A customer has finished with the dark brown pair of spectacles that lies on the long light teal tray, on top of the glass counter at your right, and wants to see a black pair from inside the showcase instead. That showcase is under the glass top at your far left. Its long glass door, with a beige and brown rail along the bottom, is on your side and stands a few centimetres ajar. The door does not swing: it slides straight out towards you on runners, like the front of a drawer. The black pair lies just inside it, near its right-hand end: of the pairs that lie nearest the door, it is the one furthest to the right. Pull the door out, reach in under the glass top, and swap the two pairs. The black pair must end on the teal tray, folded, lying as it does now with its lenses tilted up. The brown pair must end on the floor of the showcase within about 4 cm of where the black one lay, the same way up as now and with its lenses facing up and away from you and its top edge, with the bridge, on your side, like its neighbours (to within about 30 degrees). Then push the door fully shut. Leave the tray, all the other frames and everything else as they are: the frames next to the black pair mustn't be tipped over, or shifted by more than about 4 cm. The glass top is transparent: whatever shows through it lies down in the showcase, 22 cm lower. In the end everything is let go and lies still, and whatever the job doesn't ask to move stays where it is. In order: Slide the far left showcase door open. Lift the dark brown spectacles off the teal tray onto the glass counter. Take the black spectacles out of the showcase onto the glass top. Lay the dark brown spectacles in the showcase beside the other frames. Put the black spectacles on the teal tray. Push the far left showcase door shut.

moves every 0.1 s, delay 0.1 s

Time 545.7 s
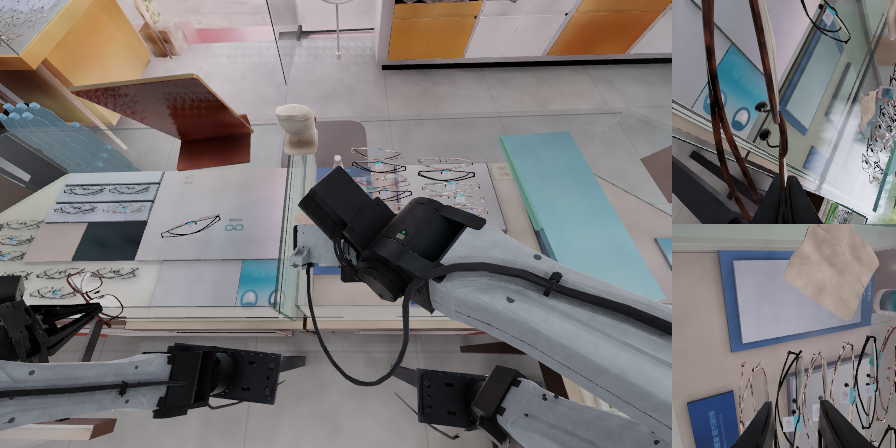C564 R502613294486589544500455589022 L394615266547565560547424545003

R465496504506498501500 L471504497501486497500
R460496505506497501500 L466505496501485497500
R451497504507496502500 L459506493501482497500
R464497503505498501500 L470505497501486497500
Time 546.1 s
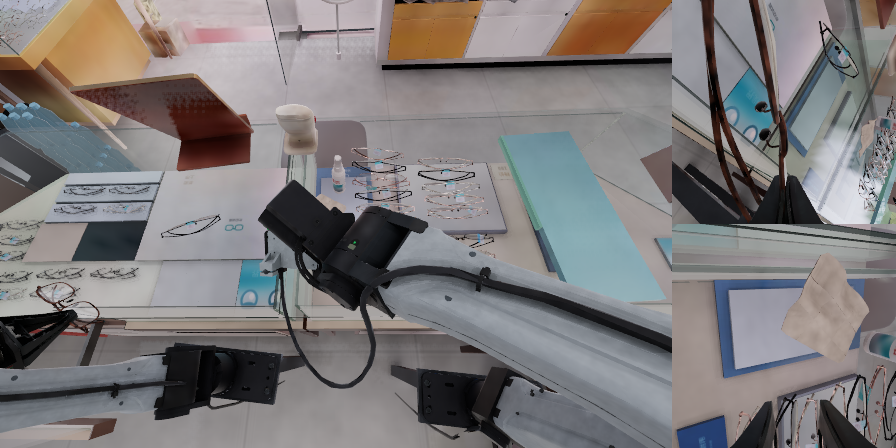C564 R491614295483586548497451587022 L384615263538565566541424551003

R464497503505498501500 L470505497501485497500
R459496504506497502500 L465505496501484497500
R450498503507495502500 L458506493502481497500
R463499501505497501500 L470505496502485496500
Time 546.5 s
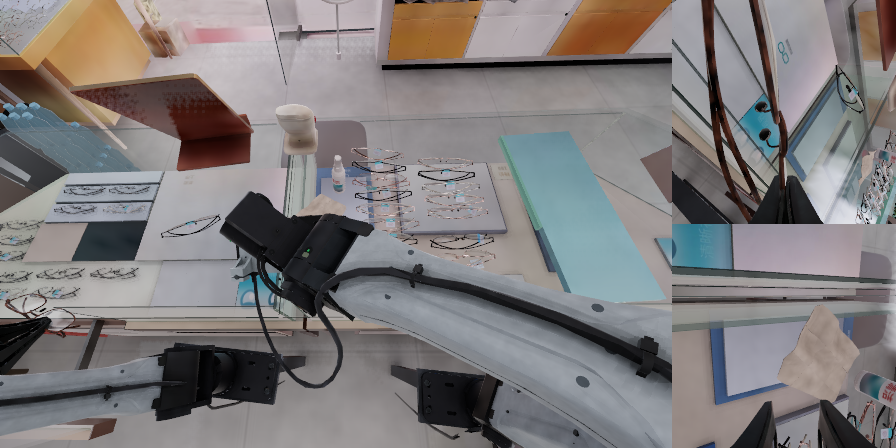C564 R479615295480584551494447585022 L373616261528566570534425557003

R464499502506497501500 L470504497502485496500
R459497503507497501500 L465504496502484497500
R450498502507495501500 L457506493502481497500
R462499500505496501500 L470506496503485496500
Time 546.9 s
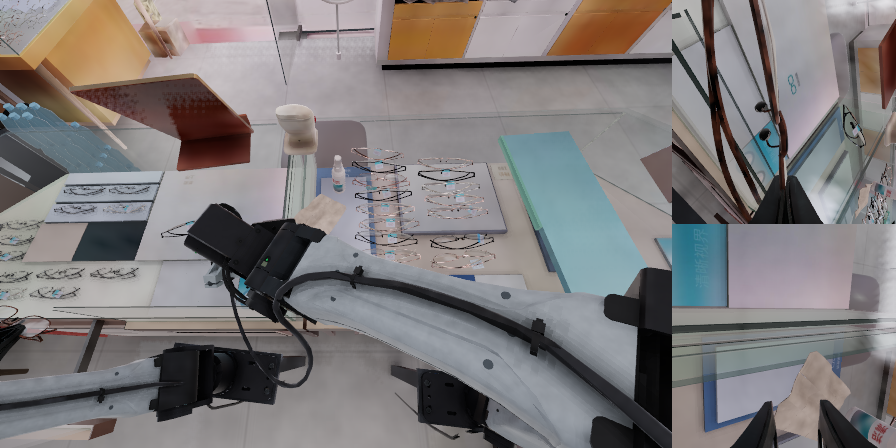C564 R468616295477581553491444582022 L362617258518566573526425561003

R462499501506496501500 L470507497503486495500
R458499501506496501500 L466508496503486496500
R449500500507495501500 L459510494503484497500
R462501499506496500500 L471509496503487496500
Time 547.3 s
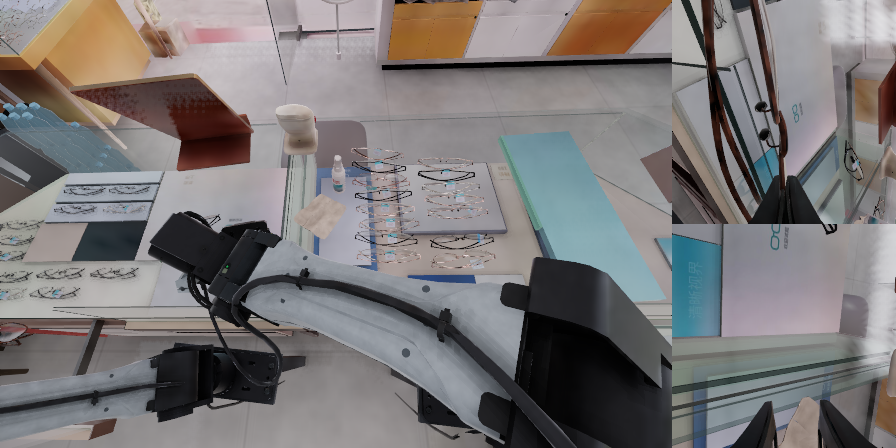C564 R456617295474579556489440579022 L352618255508566575518425564003

R462501499506495500500 L474515498503490495500
R458499500507495500500 L470522499503493496500
R450500500508493500500 L464529498503494497500
R462502498506494499500 L475524499503495496500
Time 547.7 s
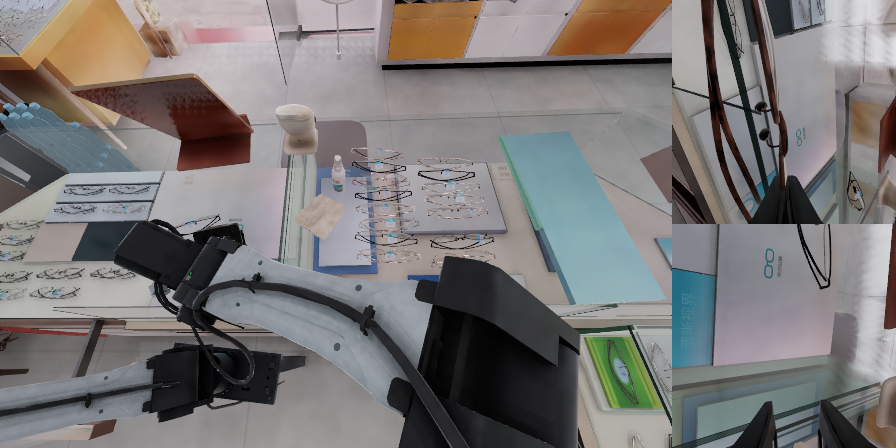C564 R445618295470576558487437576022 L342622253502565576512425565003

R465503499506495499500 L480527502503496497500
R462502502506495500500 L480532503502497498500
R456503502507494501500 L478539504502498498500
R463506503505495501500 L486546508503499497500
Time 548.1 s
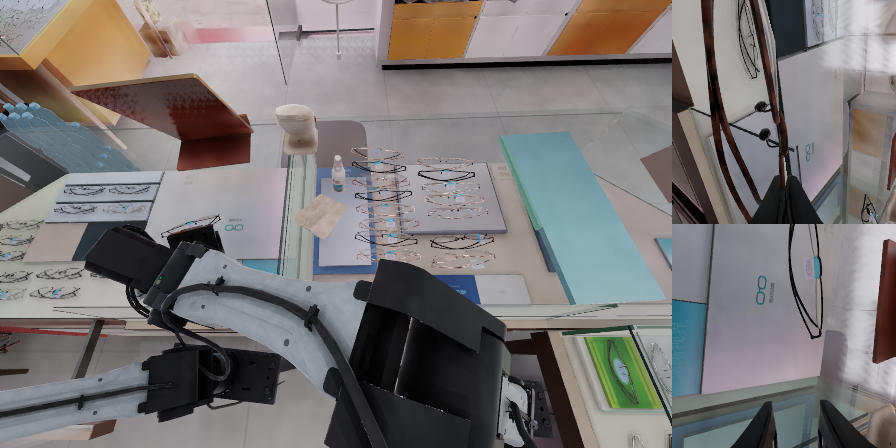C564 R434618296467573560485433573022 L334630252500565576510425565003

R471508506504496500500 L492548512503499497500
R475507509504497501500 L496547514504499497500
R480505507503497501500 L502535515504499495500
R484506507502498500500 L507539522505500494500
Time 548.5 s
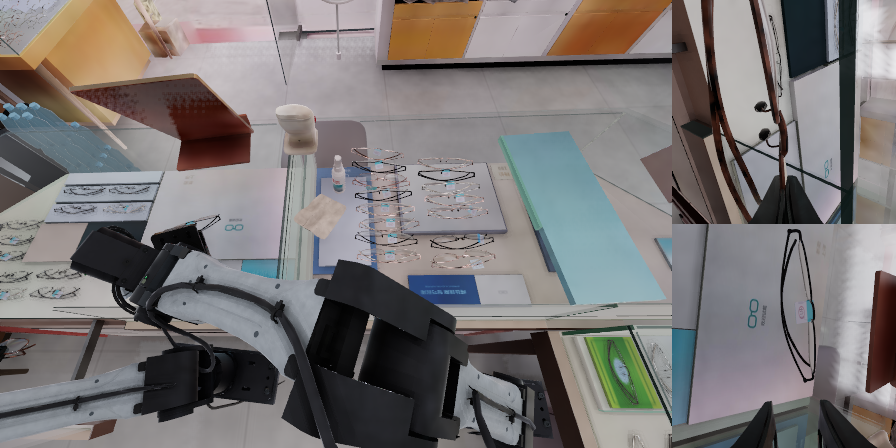C564 R426621298464571561484431571022 L329643251498566575511425565003

R486506510502498501500 L508543526506500494500
R486508514 L510549530508500494500
R489508512 L513541526507500492500
R490508509500498500500 L513539528508500492500
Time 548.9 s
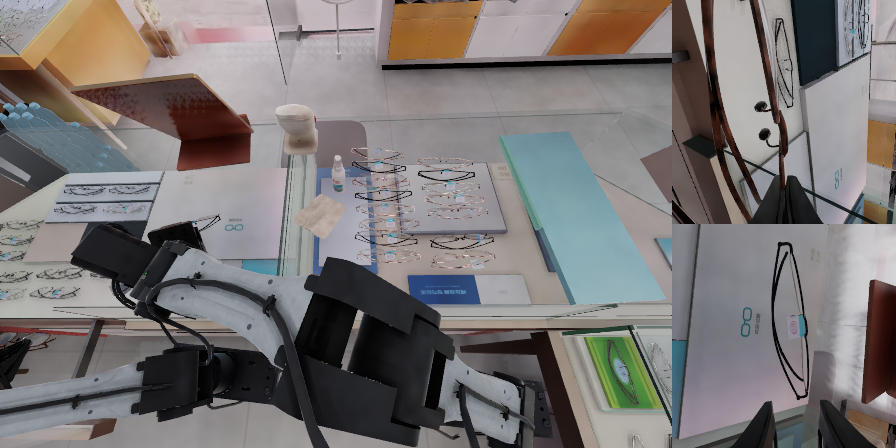C564 R423622301462569562485430569022 L329654255498564577511424564003

R489506506 L510538531508500494500
R488505506500498502500 L511543537509500494500
R489505505 L515536532508500492500
R492505504 L516534534508500492500
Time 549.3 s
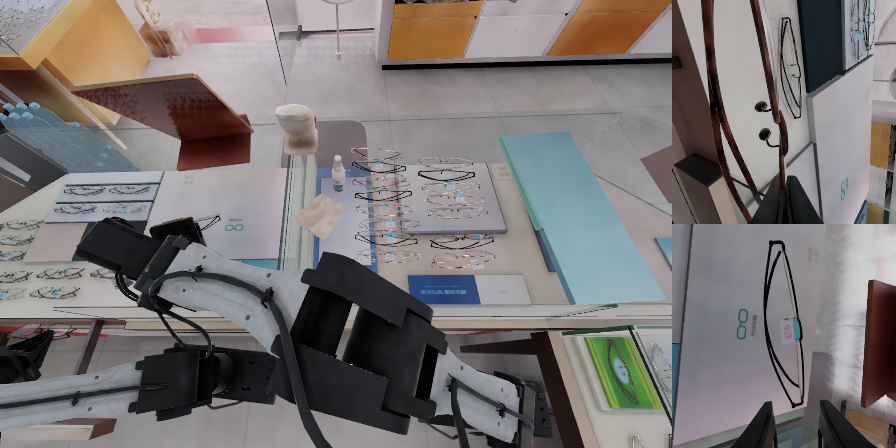C564 R422623303462569562486429569022 L328664261498560580512421560003

R492505502 L513533536509499494500
R492504502 L513537541510499493500
R492504501 L518532536509500490500
R492504501 L519530534508500490500
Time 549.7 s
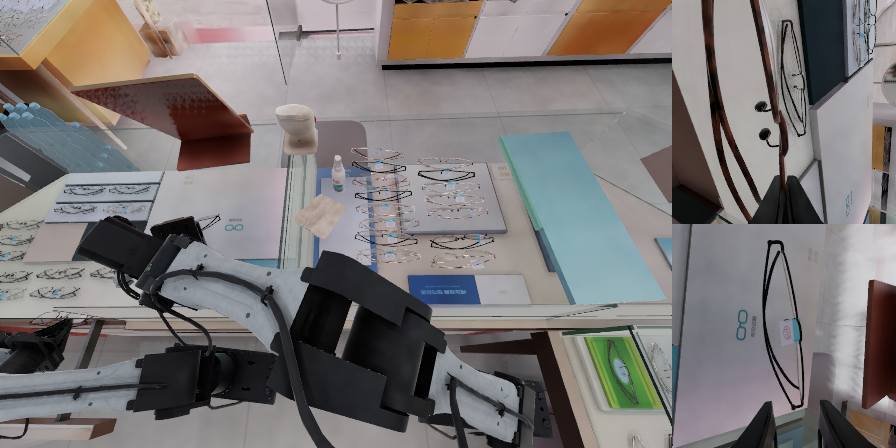C564 R422623303462569562486430570022 L328673269497556583513418556003

R492504501 L514527530507499493500
R492504501 L513525529506499493500
R492504501 L518525527506500490500
R495504501 L518524524505500490500
